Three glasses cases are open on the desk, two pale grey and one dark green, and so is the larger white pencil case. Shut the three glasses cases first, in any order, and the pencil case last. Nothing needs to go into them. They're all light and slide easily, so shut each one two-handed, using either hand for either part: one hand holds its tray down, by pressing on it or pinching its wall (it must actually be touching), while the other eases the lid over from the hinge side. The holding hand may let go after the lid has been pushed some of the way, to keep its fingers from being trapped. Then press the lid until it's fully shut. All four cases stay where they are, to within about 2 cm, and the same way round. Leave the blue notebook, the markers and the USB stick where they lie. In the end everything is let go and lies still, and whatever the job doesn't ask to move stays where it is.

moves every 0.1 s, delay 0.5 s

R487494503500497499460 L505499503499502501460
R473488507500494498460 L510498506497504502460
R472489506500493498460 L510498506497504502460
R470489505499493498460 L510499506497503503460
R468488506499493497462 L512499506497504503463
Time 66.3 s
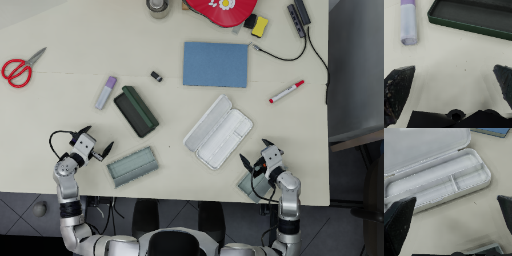C585 R547828267446551566583518553083e568804191 L429836277549556567580503440083e420805200

R466486508499493498478 L513497507497504503479
R465489507498493498500 L513498506497504503500
R464489508497494498500 L513499506497504503500
R462488509497493497500 L513499507498504503500
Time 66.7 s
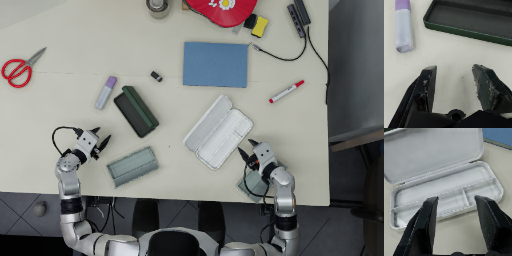C585 R540825270443552564580516558030e568804196 L432836279551557564578502437030e420805203

R462491509496493497500 L513499506498504504500
R462494510496494496500 L513500506497504503500
R462495512496494496500 L515501506497504503500
R476499507497496497500 L509501504498503502500
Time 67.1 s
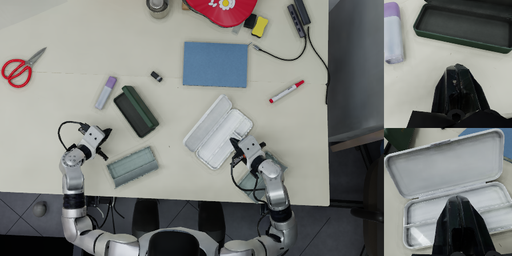C585 R528819273439553559575513565000e566803205 L437835281552560560575501434000e420804207

R477504508496496497500 L509503503498503503500
R471505512497496497500 L510502505498503503500
R462504516497495496500 L513501507498504503500
R477505512498497496500e488488518 L509502504498502502500
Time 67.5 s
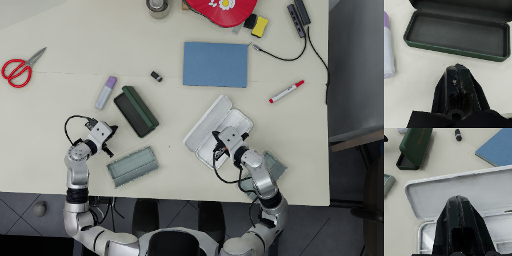C585 R514814278436555553570512571000e561802217 L442835283554563556572501430000e421804211

R479510511498497495500e489489515 L508503503498502502500
R472512511498495497500 L510503504499503502500
R460513513498494497500 L513502507499504503500
R476510511499497497500 L508502504499503502500
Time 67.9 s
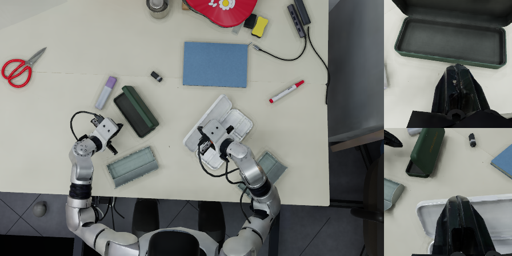C585 R504814281434558547565514575000e554800226 L446835285554566552569501427000e422803214

R477512510499497496500 L508503504499503502500
R474514511499496496500 L509503505499503502500
R467515512499494496500 L512503506499504503500
R478512509500496497500 L508502505499503503500
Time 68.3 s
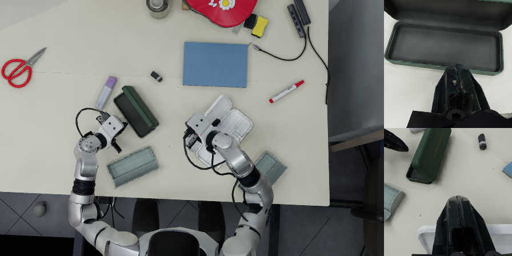C585 R494817285434563542562513577000e548797232 L449836286555568549566500425000e424803217

R483511508500497497500 L507502504499502502500
R483508507500497497500 L506501504499502502500
R482506507500497497500 L506501504
R486505506501497497500 L505500504
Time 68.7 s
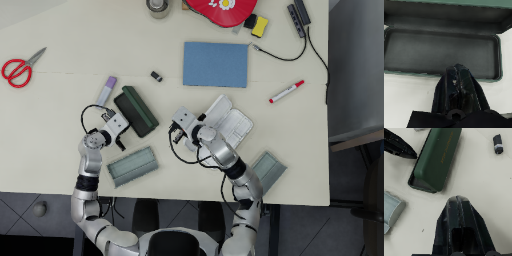C585 R485823287434566537559514579000e541795236 L453838287556569545564499423000e425803219

R489504505501497497500 L504500503500502502500
R490502505502497498500 L504499504
R490501505502498498500 L503499504
R490500504502498498500 L504499503
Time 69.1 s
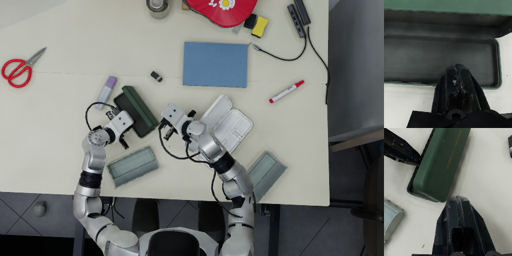C585 R478827289435568533557515581000e534793238 L455839288556571543562499421000e427803222

R490499503501498498500 L504497504
R491499504501497498500 L504497504501502501500
R493498503502498498500 L503497504
R497498503503498498500 L502498503
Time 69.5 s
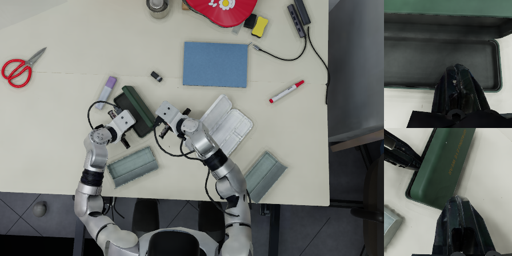C585 R475830290435569531556516581000e529792239 L456840288556572541561499421000e428803223

R498496502503498498500 L502497503
R498496501502498498500 L502496503
R498497501 L502496503
R498496501 L501497502
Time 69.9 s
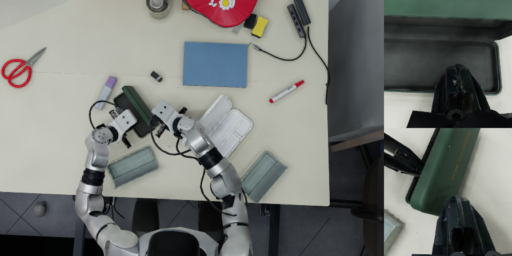C585 R472832291435570530555517582000e526790239 L457840288556573540560498420000e428803223

R498496501 L501498502
R498497500 L501499501
R498497500
R499498500
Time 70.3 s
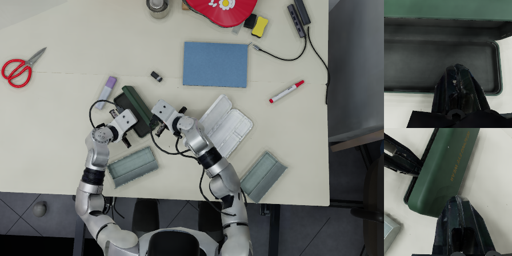C585 R472832291435570530555516582000e525790239 L457840289556573540560499420000e428803224

hold
hold
hold
hold
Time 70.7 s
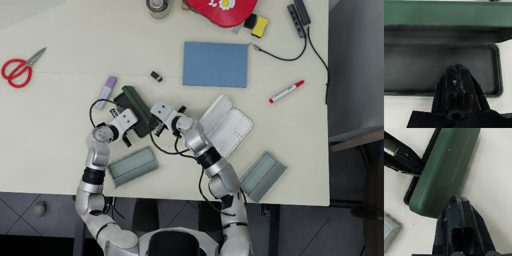C585 R472831292436570530554514583000e525789239 L457839289556573540559500419000e428803224

R499501499 L500503500
R498501498 L500506501
R498501498 L500508501
R497501498 L500509500
R498502497 L500508501
R498502497 L500508500
R499501498 L499510499
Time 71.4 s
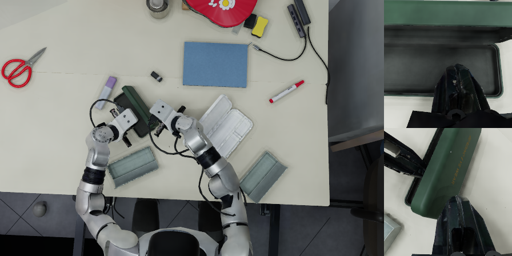C585 R472831292436571530554514583000e524789240 L457840289556573540559499419000e428803224

L499510499
L498510498
L498510496
L497510496
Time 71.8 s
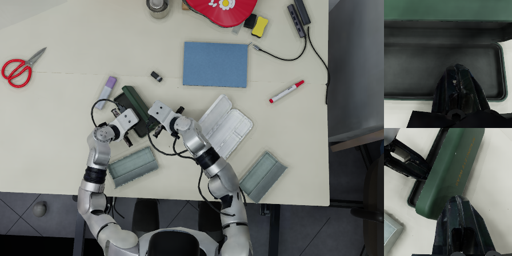C585 R470831291436571530553513584000e524789239 L458842289556572540559499419000e429803224

L497511495
R500500500 L500500500500500500500
hold
hold
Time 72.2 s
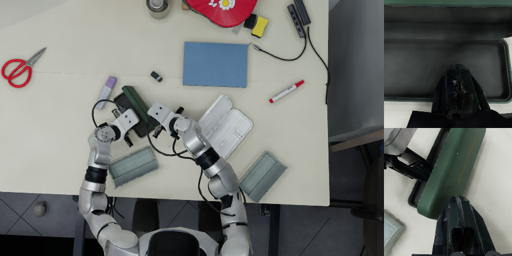C585 R470831291436571530553513584000e524789239 L458844290556572540559499419000e430804224

hold
R493500495 L500503499
R486501490500500499500 L499505498
R483501487 L499504498
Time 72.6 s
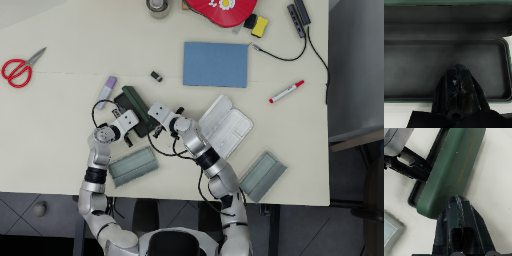C585 R470831291436571530554513583000e524789239 L458844290557571541558501418000e430804224

R483501487 L499504498
R489501492 L500502498
R494501496500499499500 L500499499
R498500498 L496490496500501500500
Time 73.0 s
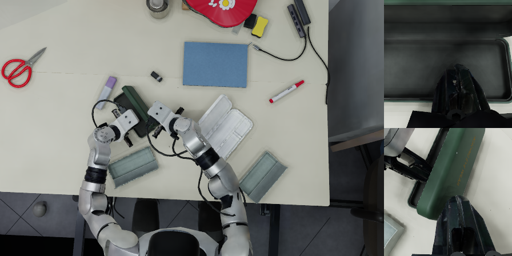C585 R470831291436571531554513583000e524790239 L458844290557571541558501419000e430804224

R498501499 L492481493
R498500499 L482478485503504500500
R497500499 L477480479504505499500
R497500499 L476482478505507499500
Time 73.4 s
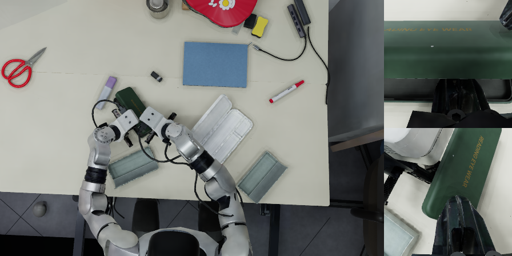C585 R465831286437571530554513583000e522791238 L458844290557571541558501419000e430804223

R497503498501499499500 L477480480506508499500
R497506498 L477482480506508499500
R497509498 L477485481506507499500
R499509499 L484487487505505499500
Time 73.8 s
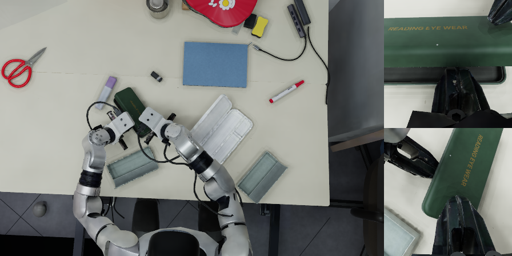C585 R464832286437572529554513583000e521791238 L453840286555573540556503417000e426802221

R499509499501499498500 L486488491506506499500
R498509499 L487490491505506500500
R498509499 L486492491505506500500
R498508498 L487493493504504500500
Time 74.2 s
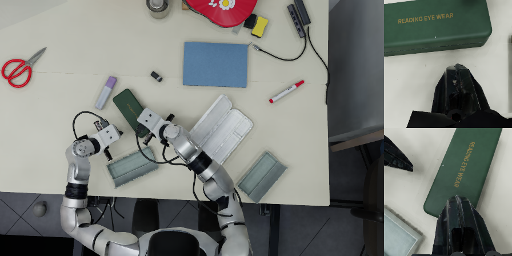C585 R463832285436572529553513584000e521791238 L444836278558572538549506413000e419800212

R501506499 L491495496503502499500
R502506499 L494496498503502500500
R503507498 L495497498503503500500
R505508498 L495498498503504500500
